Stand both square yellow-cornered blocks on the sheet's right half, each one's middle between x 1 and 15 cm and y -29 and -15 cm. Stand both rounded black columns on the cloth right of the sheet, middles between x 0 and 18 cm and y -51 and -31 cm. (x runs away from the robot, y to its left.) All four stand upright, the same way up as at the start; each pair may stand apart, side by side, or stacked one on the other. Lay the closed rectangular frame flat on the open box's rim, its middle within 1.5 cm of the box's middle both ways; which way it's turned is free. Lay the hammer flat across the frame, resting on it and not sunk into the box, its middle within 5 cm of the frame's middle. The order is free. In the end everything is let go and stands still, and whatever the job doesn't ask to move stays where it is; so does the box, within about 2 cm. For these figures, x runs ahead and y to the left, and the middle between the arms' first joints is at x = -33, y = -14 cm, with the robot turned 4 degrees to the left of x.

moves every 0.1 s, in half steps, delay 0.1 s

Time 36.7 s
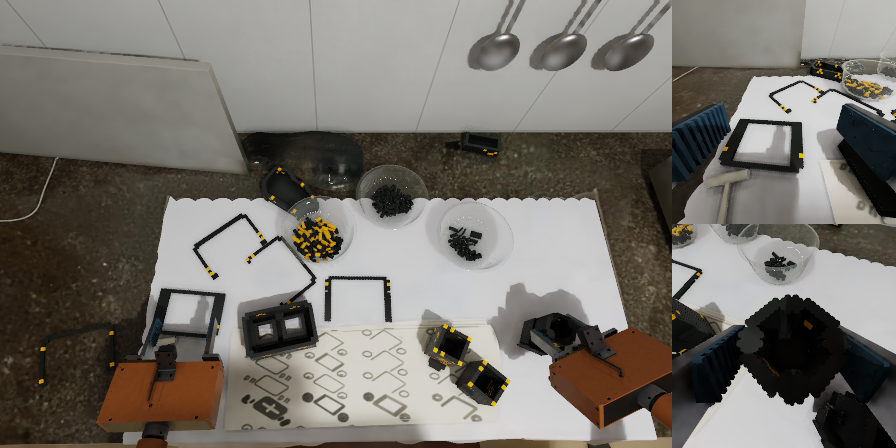C568 R593676274475574562593501537062e620671168 L432675276497538592600502502088e433668131

hold
R502510499
R506520499
R507524496
R507524496
R505526497
R505526497499498498490
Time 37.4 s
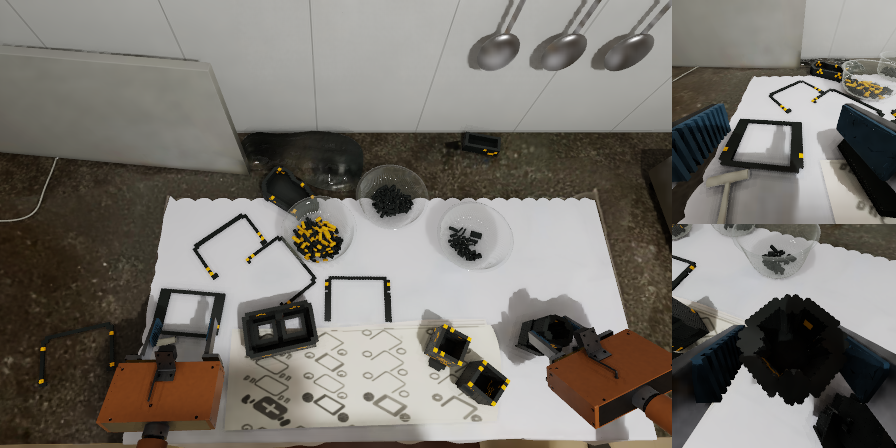C568 R594680274475574563593501537062e621671164 L432675276497538592600502502088e433668131

R502524496
R502522499
R499520498
R499516498
R500508500500500500519
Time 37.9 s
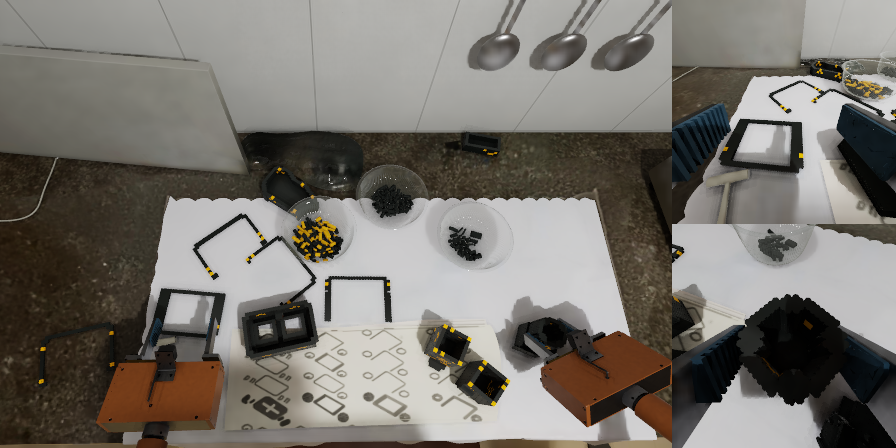C568 R595686274475574562593500538062e622671161 L432675276497538592600502502088e433668131

R500502500500500500519
R500500500500500500515
hold
hold
hold
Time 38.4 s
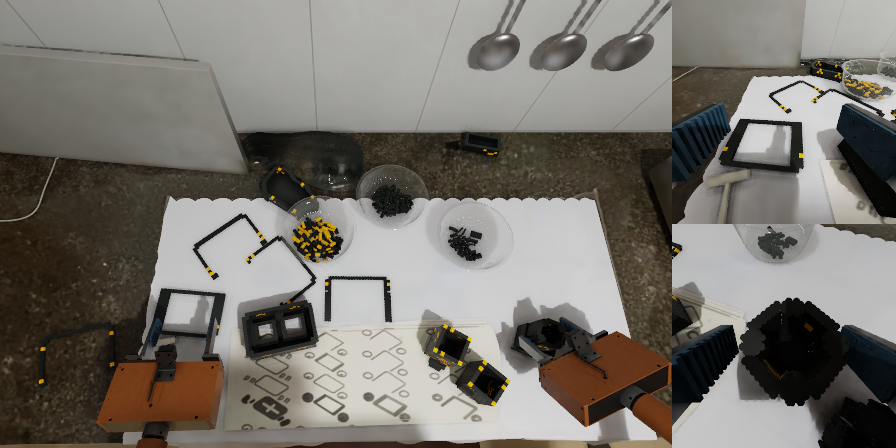C568 R595687274475574562593500538080e622671161 L432675276497538592600502502088e433668131

hold
R501490497
R501478497
R500474500
R502474499
R502474499500500500506
R502474499500500500506
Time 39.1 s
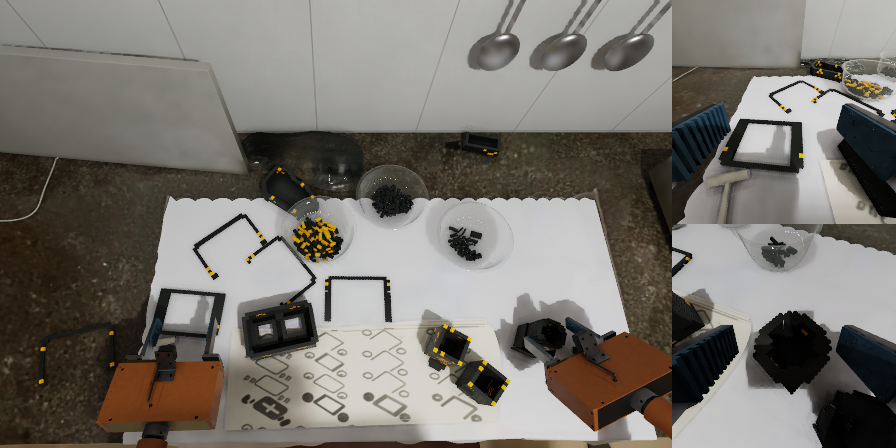C568 R595682273474574562592500538081e622671163 L432675276497538592600502502088e433668131

R502474499
R501474497
R502474496
R502474496
R503476493
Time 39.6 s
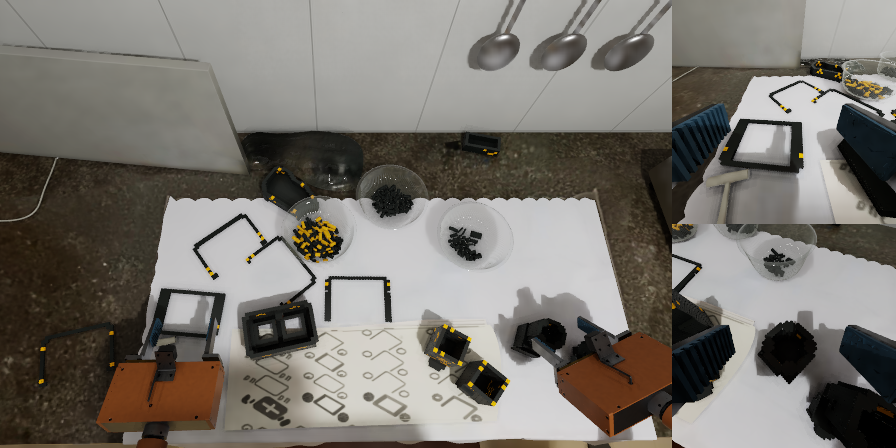C568 R595675272475574562592500538085e622671167 L432675276497538592600502502088e433668131

R505476492
R504476491
R505476490
R505478490
R505478490
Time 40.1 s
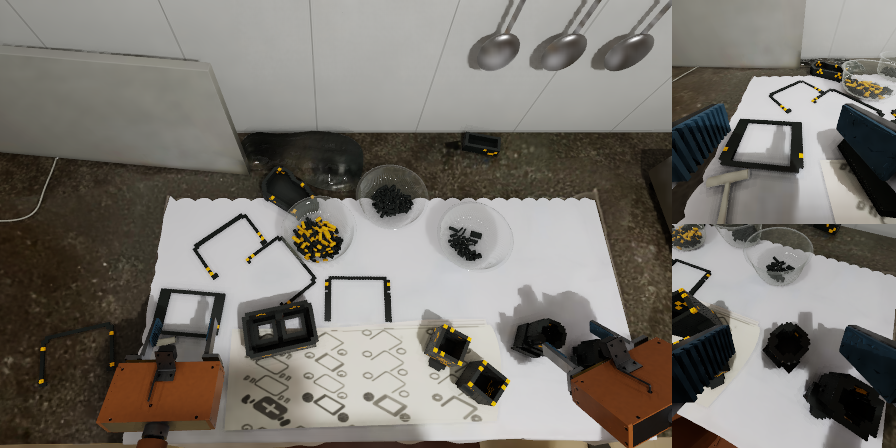C568 R596668269474574562592500538085e622671170 L432675276497538592600502502088e433668131

R504486495
R501496502
hold
hold
L503508505484502501500
L506516510468502501500
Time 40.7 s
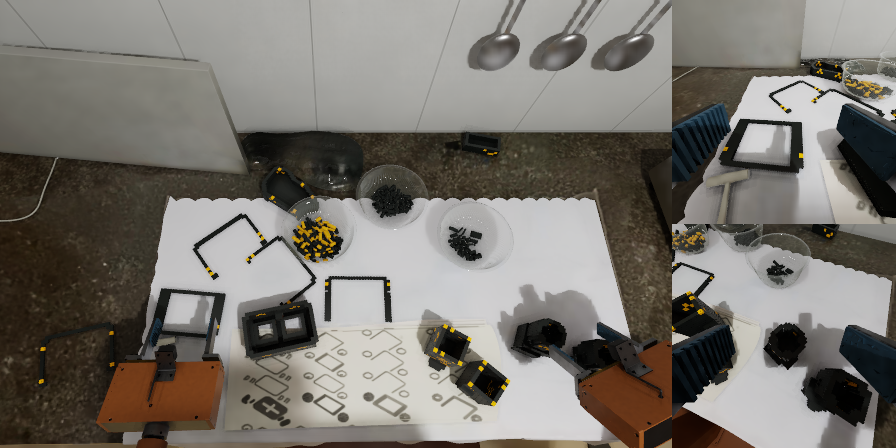C568 R597666268474574562592500538085e623670172 L432676275497541591600502502088e432668133

L509510518468504501500
L509508518467504499500
L506508517466504502500
L507506519468504501500
L504500514484502501500
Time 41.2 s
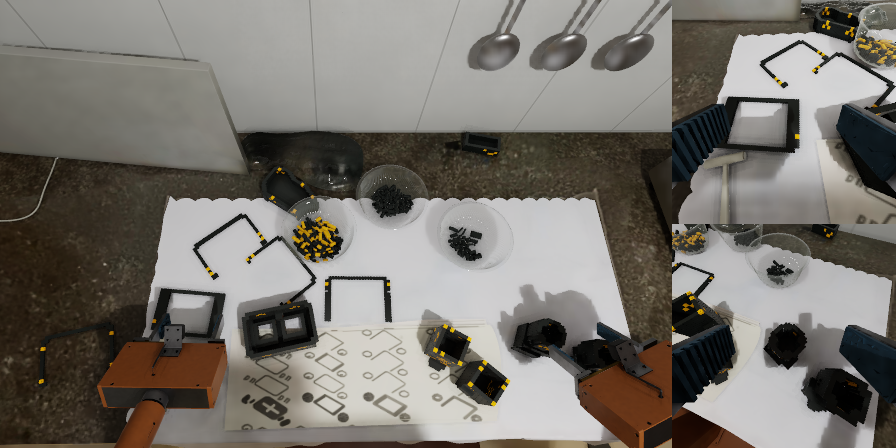C568 R597666268474574562592500538085e623670172 L434681278499569572600503499088e423670157

L501502513486502499500
L505512509477502500500
L503504512479502501500
L503504512481502500500
L502506511481500500500
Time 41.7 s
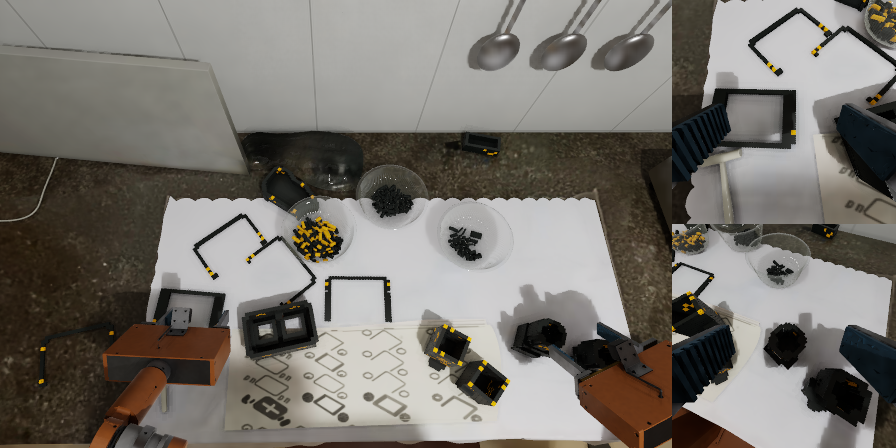C568 R597666268474574562592500538085e623670172 L435683280501582557600502496088e421668175

L504504510482502502500
L502502508484502501500
L502502508487500501500
L502504508488500500500
L501504506488502500500
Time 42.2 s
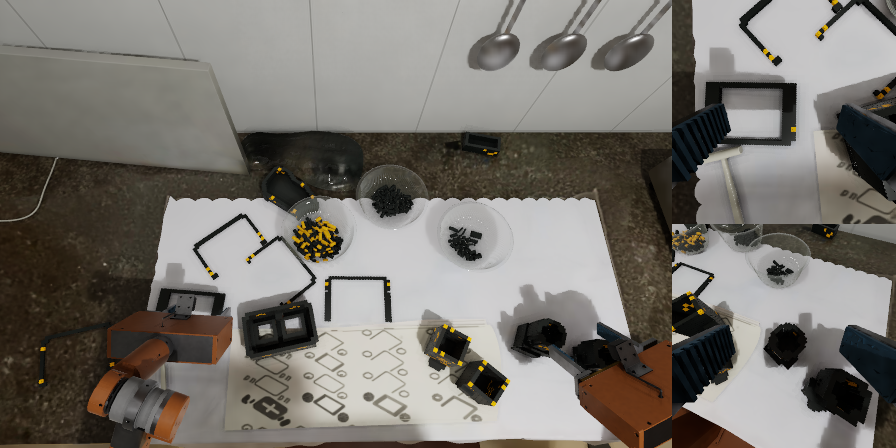C568 R597666268474574562592500538085e623670172 L435685282500590543600502494088e421664188

L501504506488502500500
L503504505488500500500
L503502505491500501500
L501502506490502499500
L500504504488502500500
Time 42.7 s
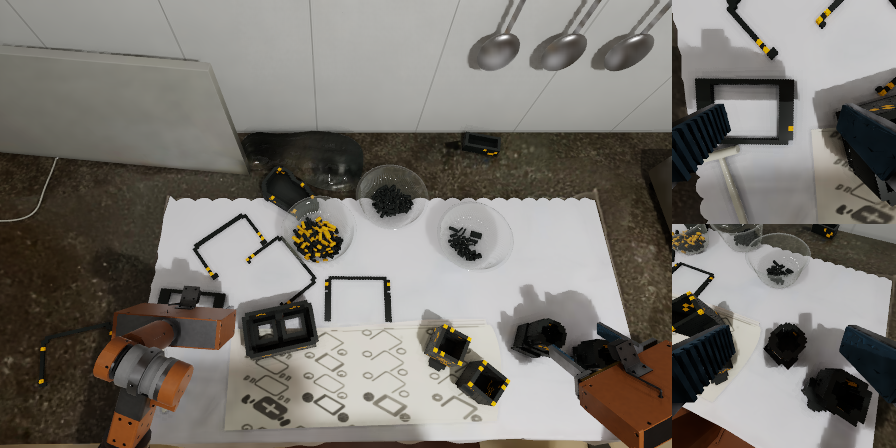C568 R597666268474574562592500538085e623670172 L436687283501595533600501493088e422661196

L501504506488500500500
L503504505488500500500
L503502505488502500500
L503504505488502500500
L500502504
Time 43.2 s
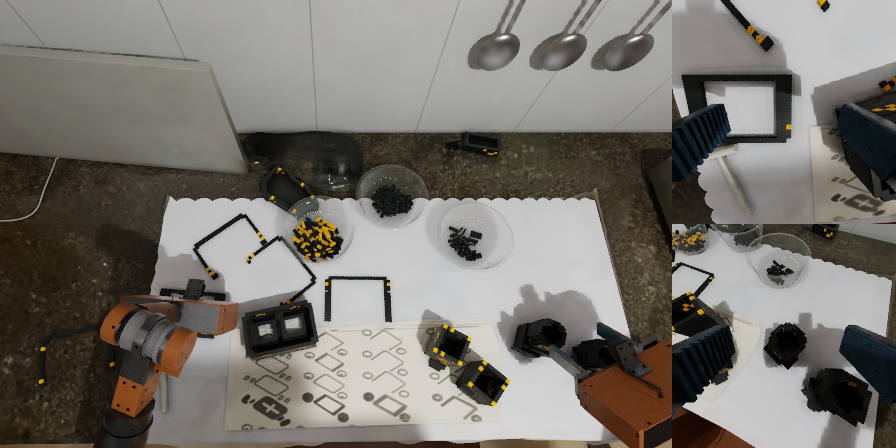C568 R597666268474574562592500538085e623670172 L437688284501598521600500492088e423658203

hold
hold
hold
L499510498500500500485
L499520498500500500485
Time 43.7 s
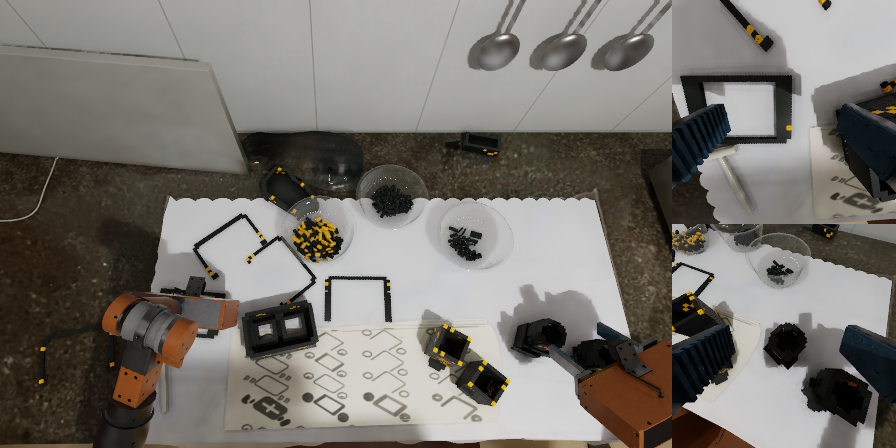C568 R597666268474574562592500538085e623670172 L437688284501598520600500492084e423657204

L501524497500498500477
L501524497500498500482
L498524497500500500475
L498524497500500500482
L501524497500500500490
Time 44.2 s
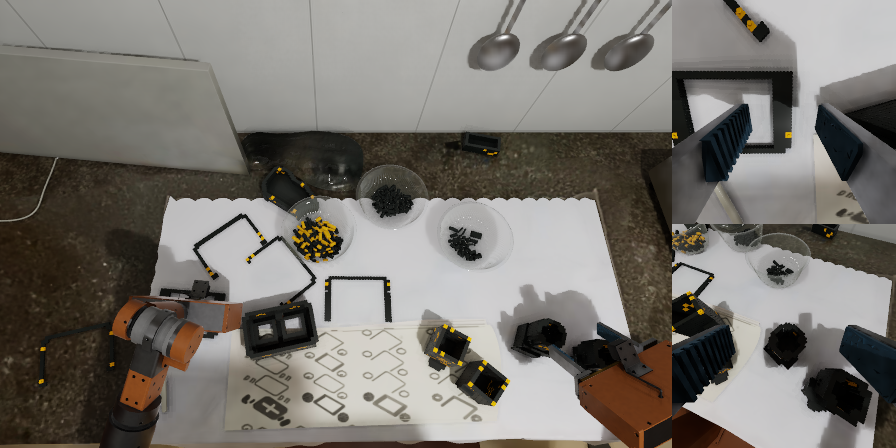C568 R597666268474574562592500538085e623670172 L437694284502598520600500493049e423659201

L501524497
L500522496
L500520496
L499516498
L499512498
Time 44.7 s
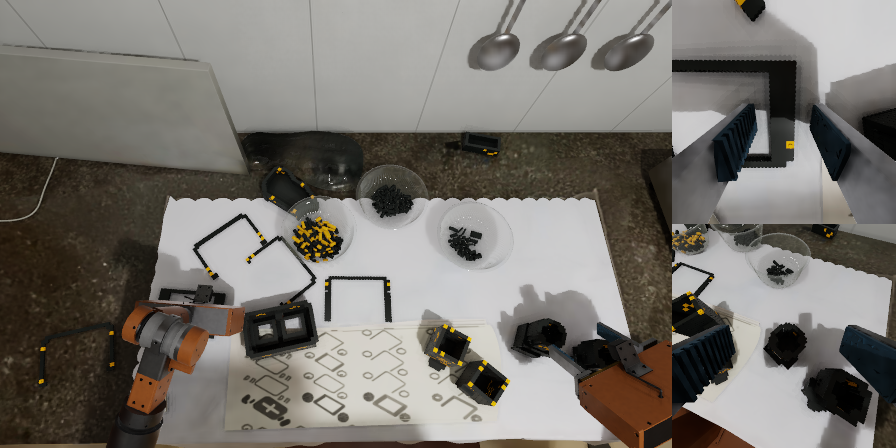C568 R597666268474574562592500538085e623670172 L437700283502598520600500493043e423660198

L500506500500500500460
L500502500500500500460
L500500500500500500468
L500500500500500500481
L500500500500500500482
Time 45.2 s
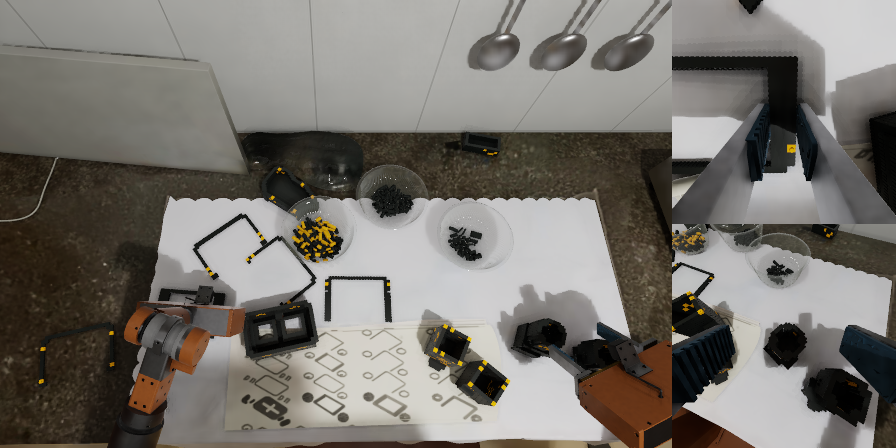C568 R597666268474574562592500538085e623670172 L437701283502598520600500493019e423661198

L500500500500500500482
L500500500500500500482
L500490500
L500480500
L500476500
L500476500
L501476502
L501476502
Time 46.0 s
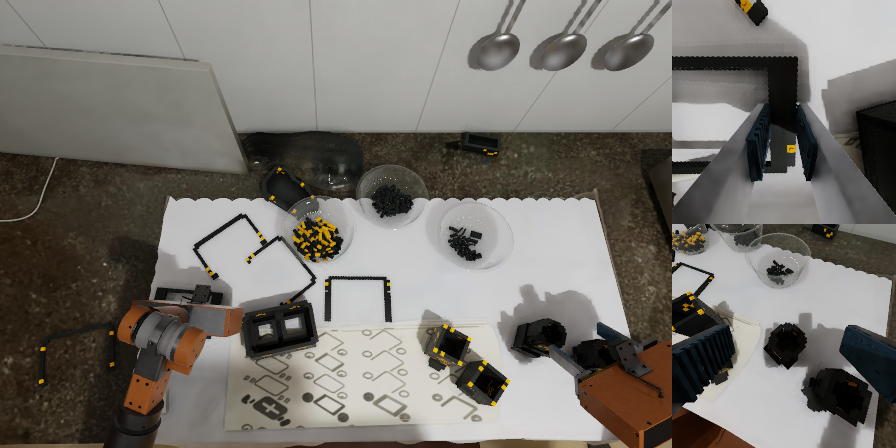C568 R597666268474574562592500538085e623670172 L437697283501598520600500492019e423660199

L503476501
L506476501
L506476501
L506476501
L504476500
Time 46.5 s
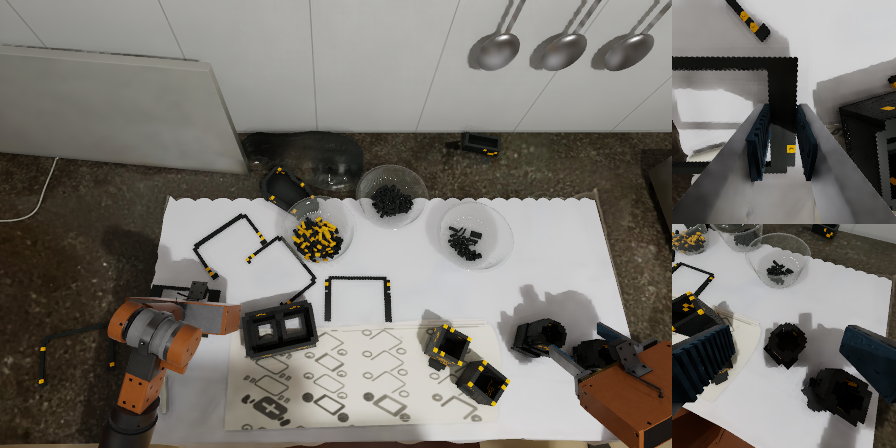C568 R597666268474574562592500538085e623670172 L437690283501598520600500492019e423658202

L507476500
L509478499
L509478499
L509478499
L507476500
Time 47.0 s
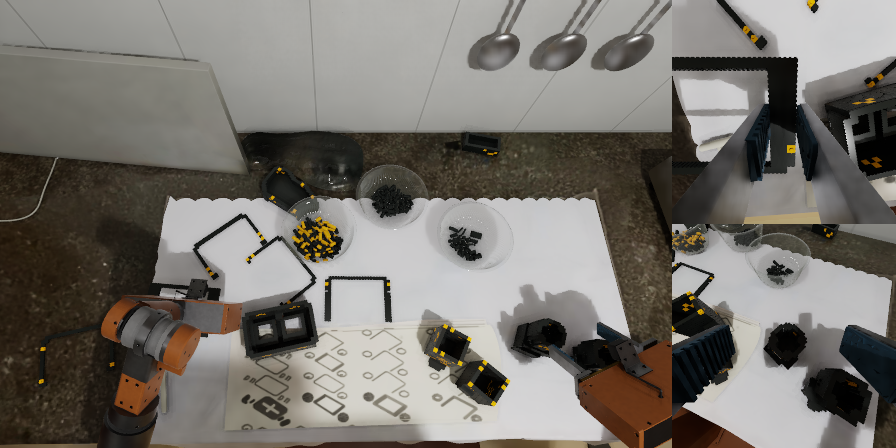C568 R597666268474574562592500538085e623670172 L439684282501598520600500492020e425657205

L506486501
L503496501
hold
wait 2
L508502502e502498503
L530502503499494498490e510498508
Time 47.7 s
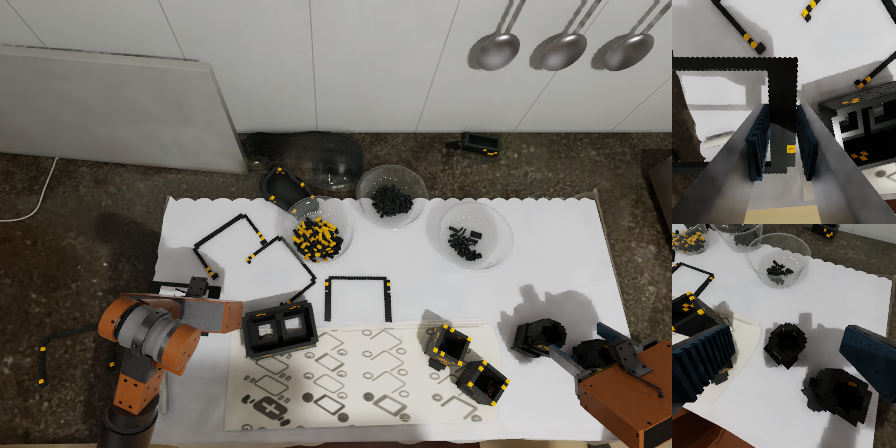C568 R597666268474574562592500538085e623670172 L441681282501598520600500492019e426656207

L555504501496490498490e521496515
L578504501497488499490e529494520
L596502500497486499490e535492523
L605502494497484499490e541490524
L605500492500482500490e541488524
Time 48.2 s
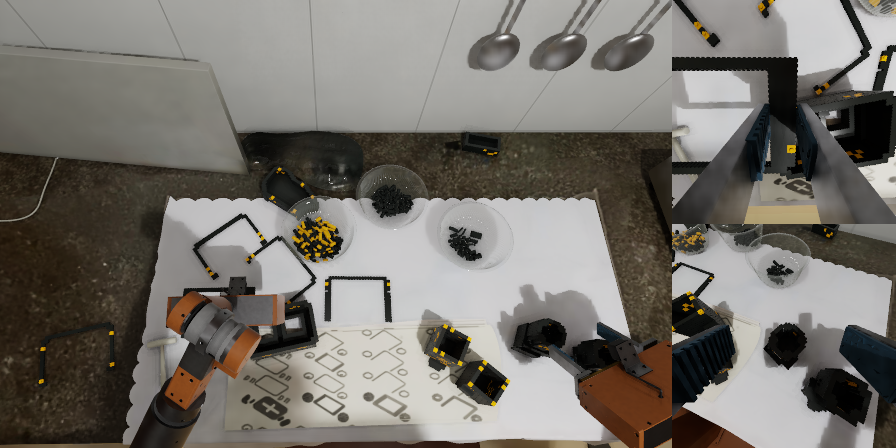C568 R597666268474574562592500538085e623670172 L460683282500598518600499505019e433655211

L601498489501484502490e541488524
L591496488502486503490e540488523
L577494488504488502490e535488518
L558496490503490501490e526492512
L532498495502494499490e516494507
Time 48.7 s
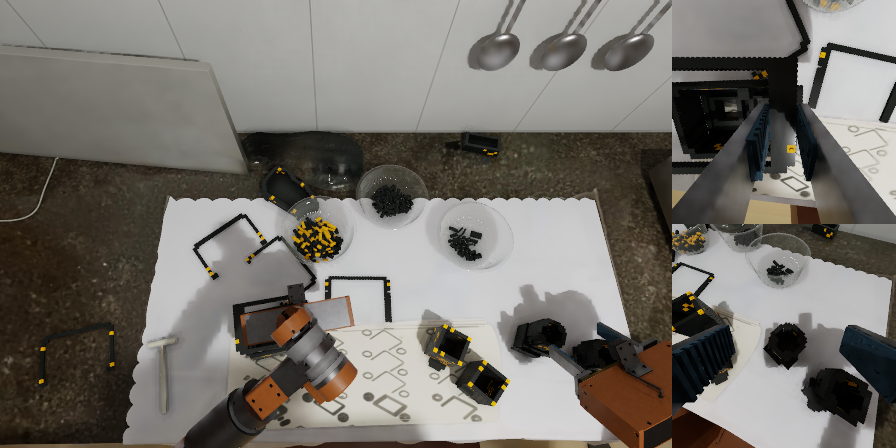C568 R597666268474574562592500538085e623670172 L484682279496598519598500519019e442652216

L511498498e505498504
hold
hold
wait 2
L499508498
L493516497
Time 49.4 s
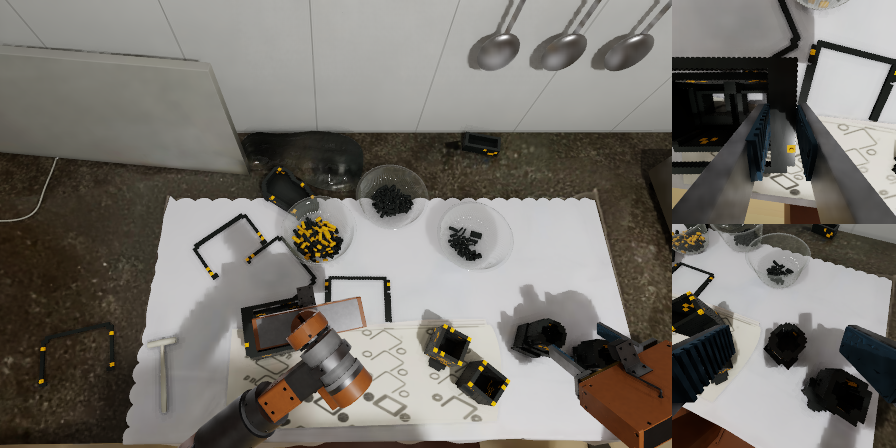C568 R597666268474574562592500538085e623670172 L486682279496598519598500521019e444652217

L493518497499498503490
L496518498
L499516498
L500512500
L500506500500500500519
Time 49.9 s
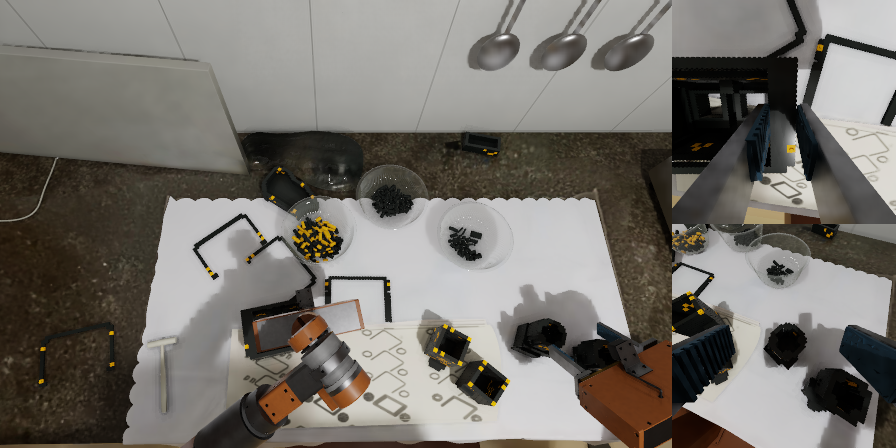C568 R597666268474574562592500538085e623670172 L486686278495598519598501522019e443653215

L500502500500500500519
L500500500500500500514
hold
hold
hold
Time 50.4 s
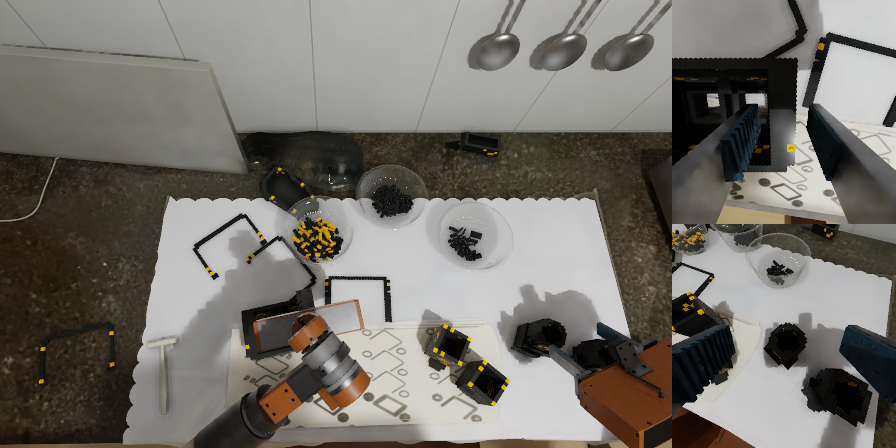C568 R597666268474574562592500538085e623670172 L486687278495598519598501522038e443653215

hold
L498488501500500500526
L498478501500500500526
L500474500500500500540
L499472498500500500529
L497472499502500499516
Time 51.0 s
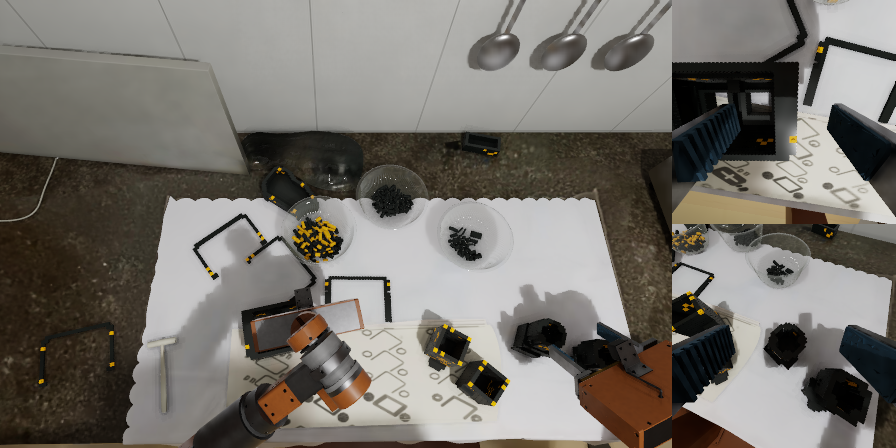C568 R597666268474574562592500538085e623670172 L485683278494598519598502522078e443652216

L496474500
L497486499
L501496502
hold
hold
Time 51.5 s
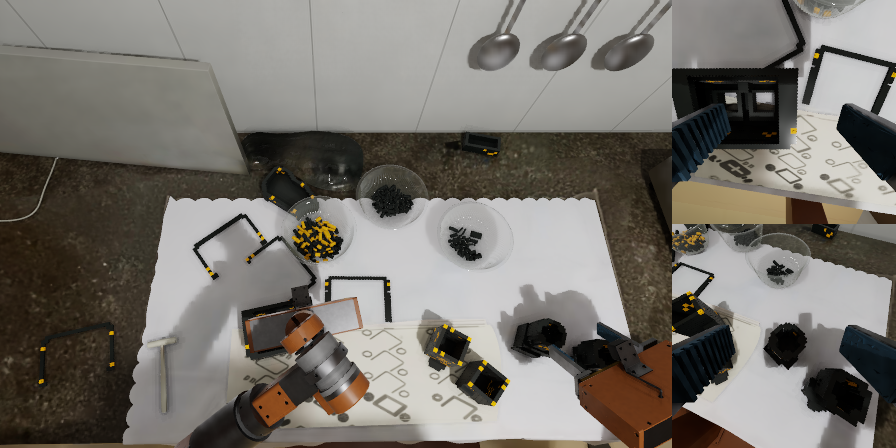C568 R597666268474574562592500538085e623670172 L484678278495598520598501522088e443651217

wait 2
L491500501e496502498
L471502502498502497500e491508489
L443506502497504495500e483518475
L415510499497502495500e475524464
L390514493497502495500e472530454
L367514486499502494500e466532445
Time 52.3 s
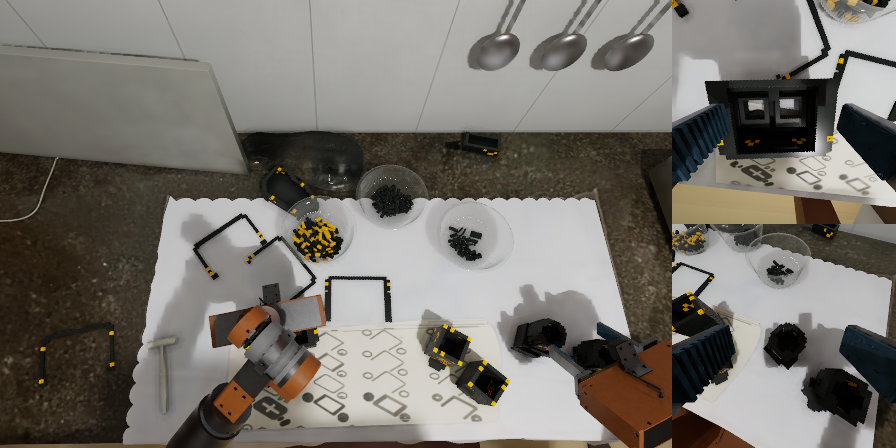C568 R597666268474574562592500538085e623670172 L470679278499598518598497519088e439655212

L352516473e466532441
L345518462502500499500e467530438
L348514451502500503500e467526438
L358512442501498506500e473522444
L382508446501498506500e478516453
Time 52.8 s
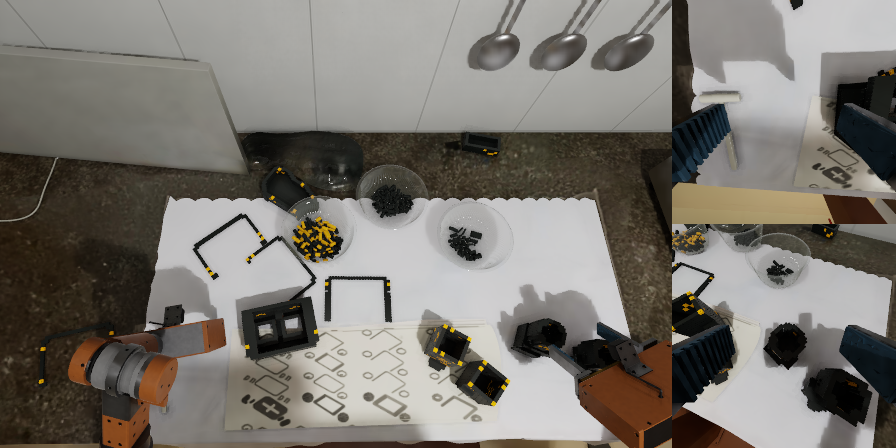C568 R597666268474574562592500538085e623670172 L430683269500598519598496518088e431662197

L413504455501498506500e484512463
L449502470e491506477
L481502488e498502492
hold
hold
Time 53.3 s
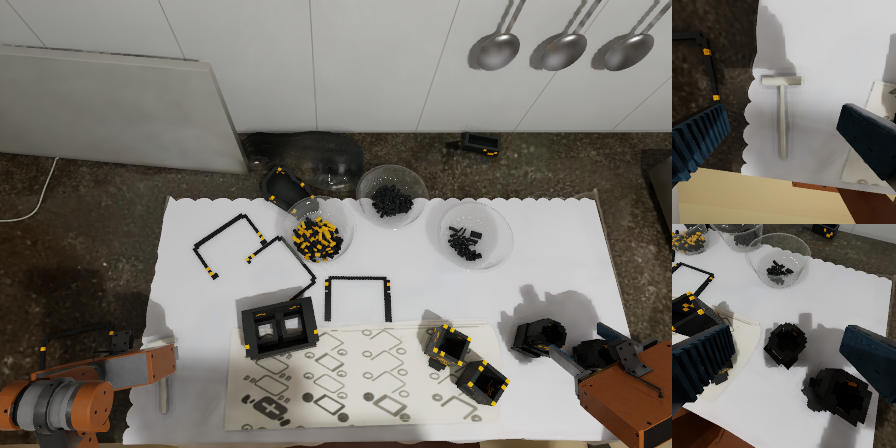C568 R597666268474574562592500538085e623670172 L414684261496598520598500519088e428664190

hold
hold
L499510498500500500486
L499522498500500500486
L500526496498498501480
L500526496498498501484
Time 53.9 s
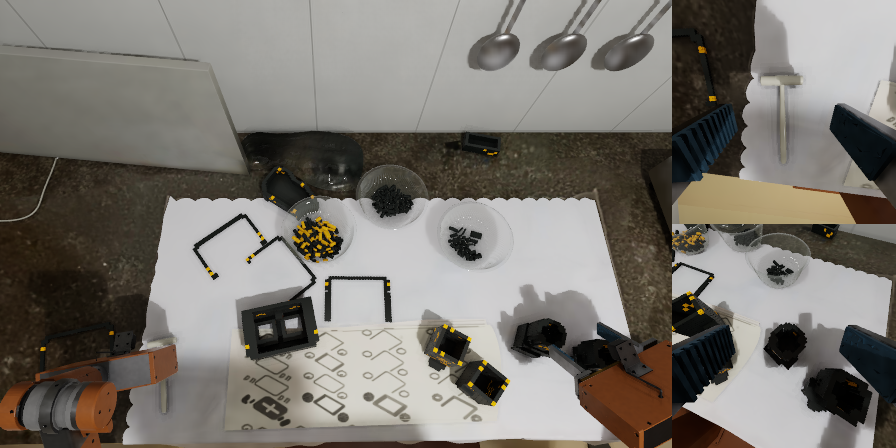C568 R597666268474574562592500538085e623670172 L414687261496598520598500519073e428665188

L500526496500500500478
L500526496500500500483
L500528496500498500479
L500528496500498500484
L501526494498500501488
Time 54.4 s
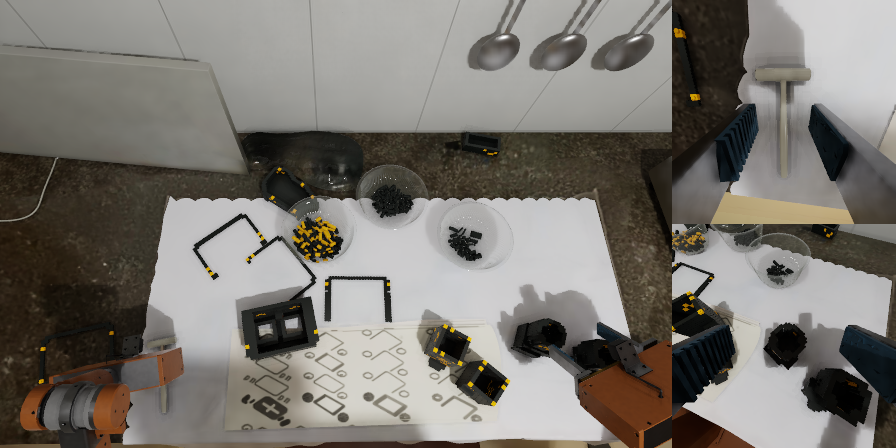C568 R597666268474574562592500538085e623670172 L414694260496598520598500520039e429667183

L501526494498500501493
L501524497
L500524496
L501518497
L501512497
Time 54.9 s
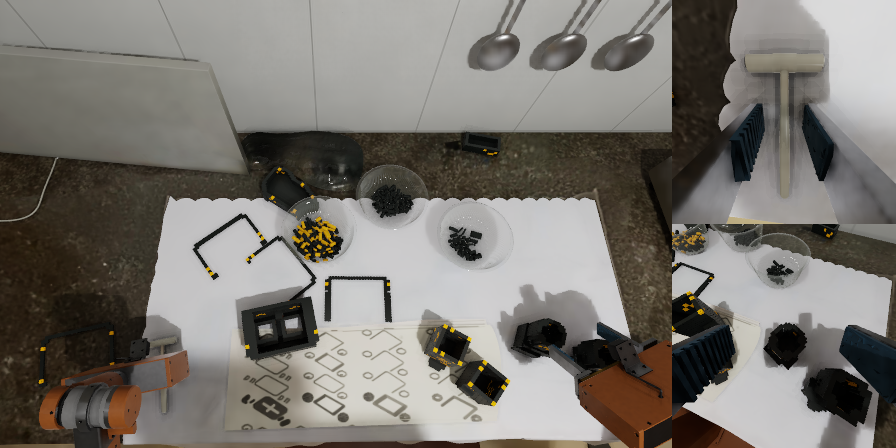C568 R597666268474574562592500538085e623670172 L413700259495598519598501520031e429668179

L500506500500500500470
L500502500500500500470
L500500500500500500480
L500500500500500500493
L500500500500500500494
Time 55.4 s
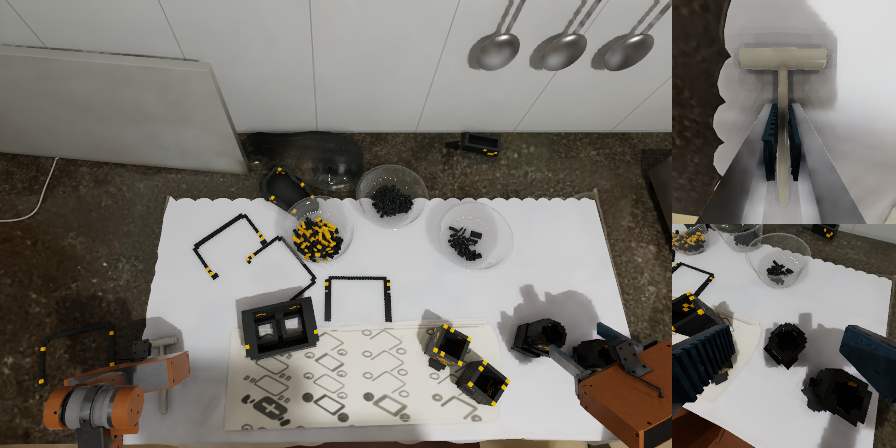C568 R597666268474574562592500538085e623670172 L414701259495598519598501520008e430668178

L500500500500500500494
L500488500
L500478500
L501474502
L501472502
L502472503
L504474502
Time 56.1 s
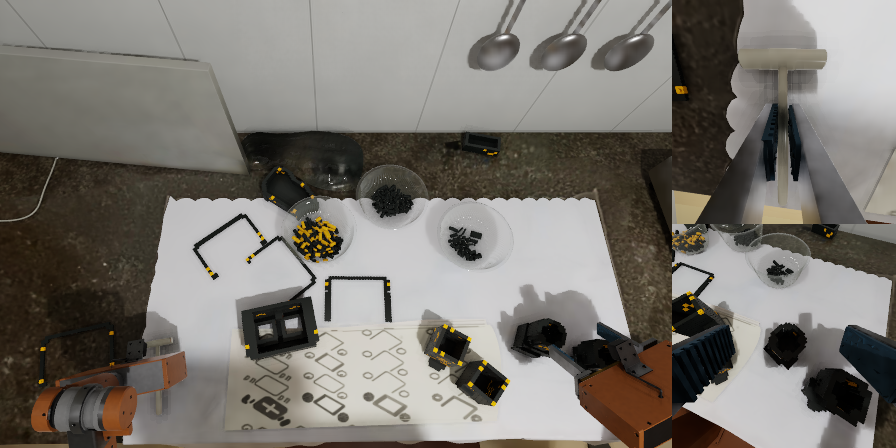C568 R597666268474574562592500538085e623670172 L414696258495598519598501520008e430667181

L507474503
L507474503
L508474505
L508472505
L505484504
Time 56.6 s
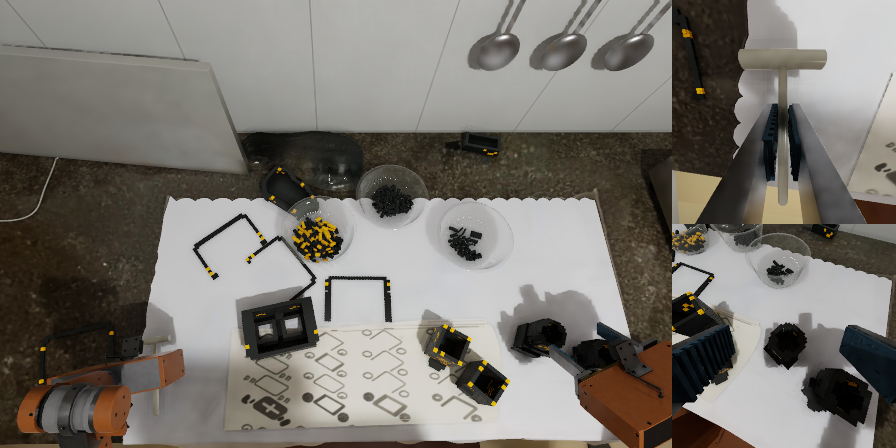C568 R597666268474574562592500538085e623670172 L415689259495598519598501520008e430666186

L501496502
hold
hold
L516496514502510499494e496496509
L556486550503540498494e488488531
L610474583506576499494e477476559
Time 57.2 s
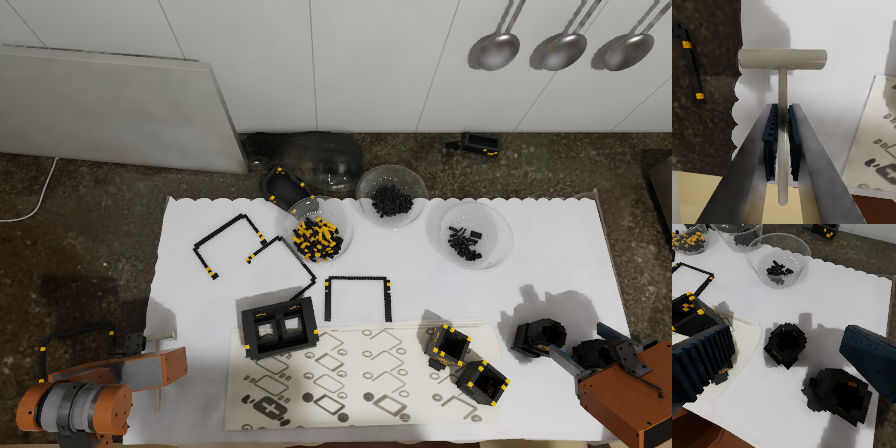C568 R597666268474574562592500538085e623670172 L419687262498598520599500512008e429665189

L650466591509602499494e470464577
L669466572507616500494e466452586
L666472541503618505494e467444591
L643484511500610507494e470440584
L609494487497594507494e473444571
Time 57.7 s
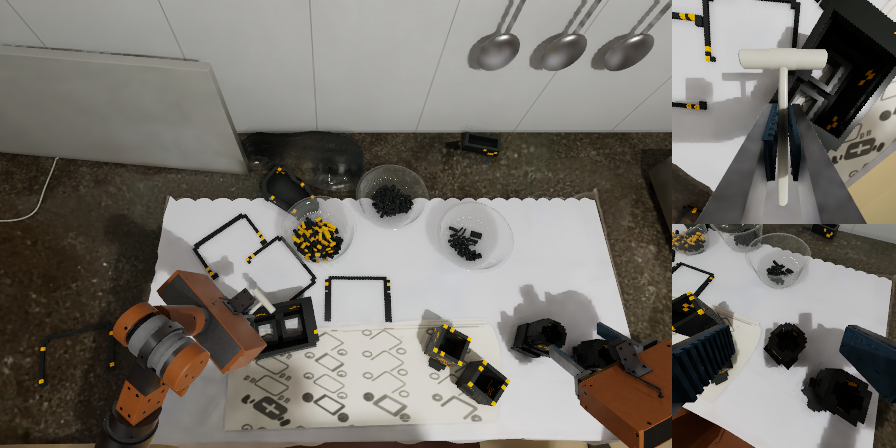C568 R597666268474574562592500538085e623670172 L461680279518597515562501422008e422654208

L574500478496570505494e479454553
L537502484496540505494e487470532
L510502494499514503494e496488512
hold
hold
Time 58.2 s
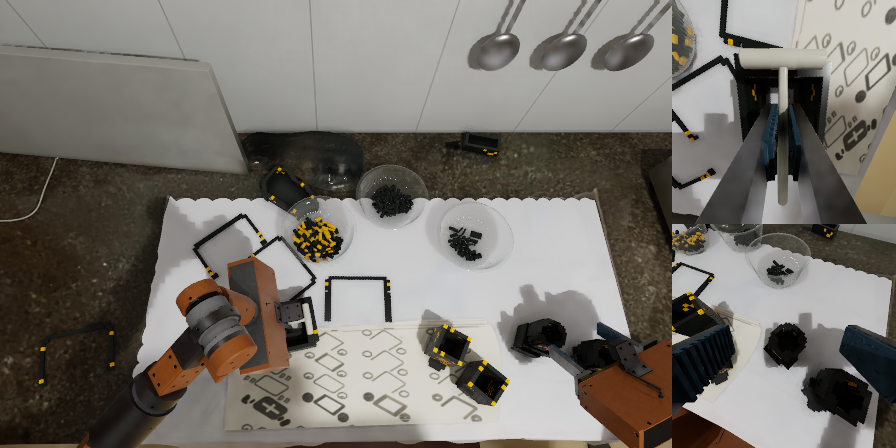C568 R597666268474574562592500538085e623670172 L475680275519598504522500402008e418645219

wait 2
L502508499
L504516500
L504518500
L502518499
L500514500
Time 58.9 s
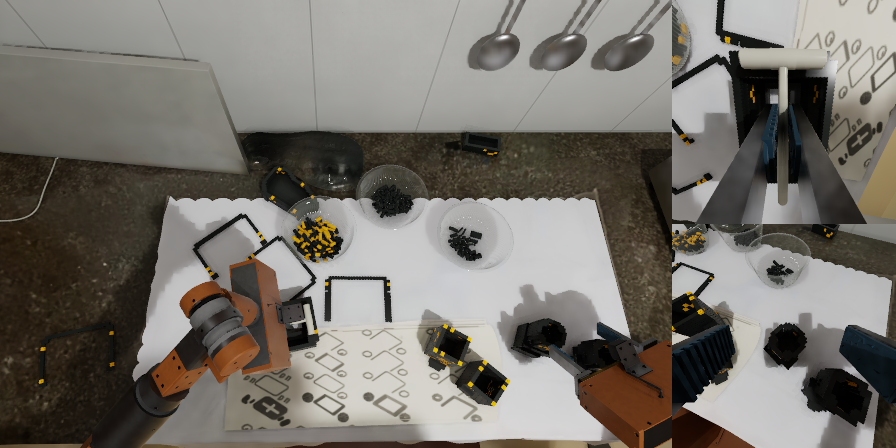C568 R597666268474574562592500538085e623670172 L476683275520598505522500403008e418646218

L500512500
L500506500498500501519
L499502498498500501519
L499500498500500500512
L500500500
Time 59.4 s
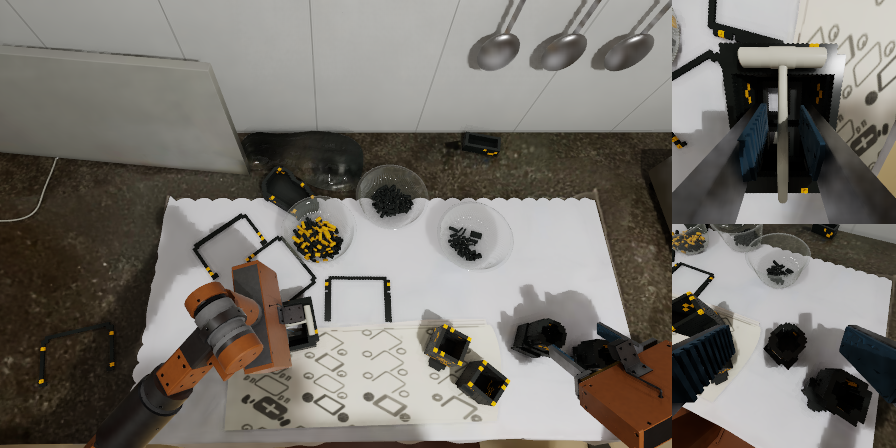C568 R597666268474574562592500538085e623670172 L476685275519598504522499403025e418647217

hold
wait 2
L500490500500500500518
L500478500500500500518
L501474502500500500526
L501474502500500500517
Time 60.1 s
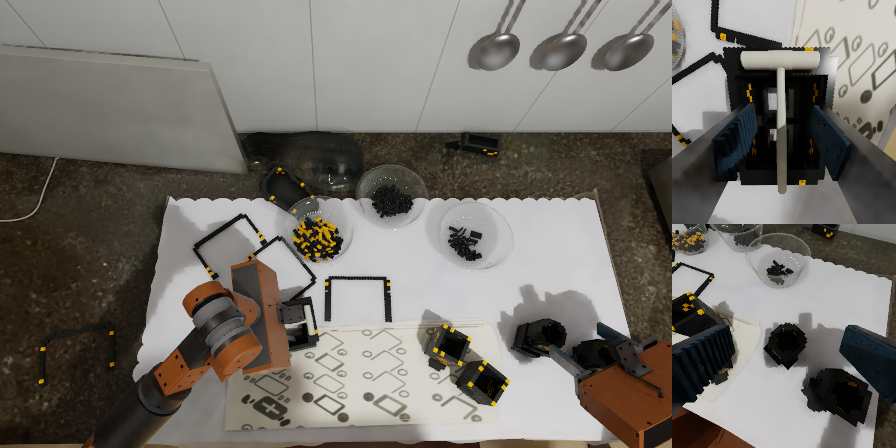C568 R597666268474574562592500538085e623670172 L475682275519598503522499402048e418646218

L501474502502500499526
L501474502502500499518
L500474500500500500519
L500474500500500500511
L501474502
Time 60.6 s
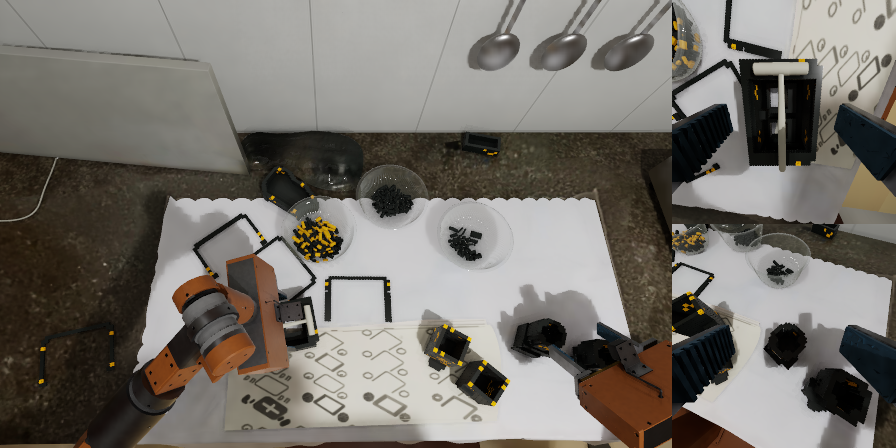C568 R597666268474574562592500538085e623670172 L475675275519598504521500402086e418644221

L501474502
L501474502
L501474502
L501486502
L501496502
